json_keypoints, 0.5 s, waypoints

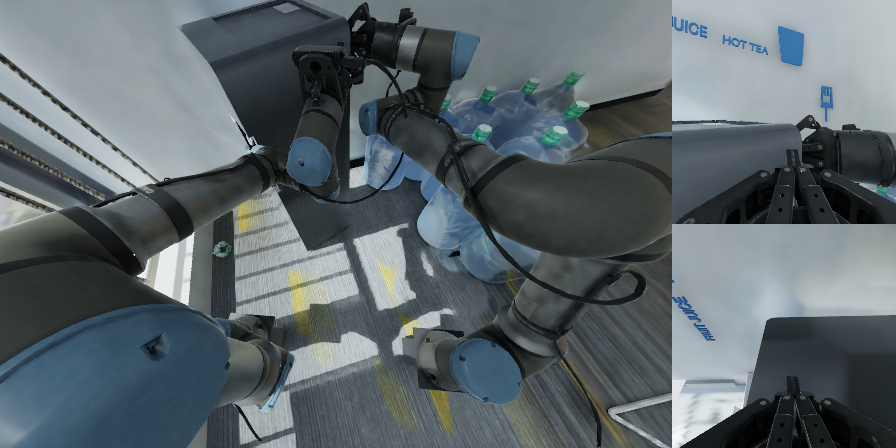R 698 47 861, 44 90 -3, -1 -3 -100, 0. L 594 28 872, 97 -14 19, -14 -99 3, 0. Camera 53 -8 1061, 48 7 -87, 7 -100 -4
{"right": {"points": [644.6, -60.9, 864.8, 698.0, 46.8, 871.1, 697.8, 46.2, 851.1]}, "left": {"points": [477.0, 44.0, 848.7, 592.1, 17.7, 872.3, 595.0, 37.6, 871.8]}}

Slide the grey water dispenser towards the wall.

{"right": {"points": [681.6, -58.8, 864.6, 726.6, 52.8, 870.8, 726.3, 52.2, 850.8]}, "left": {"points": [511.6, 27.7, 853.3, 630.0, 15.1, 870.9, 630.5, 35.2, 870.3]}}
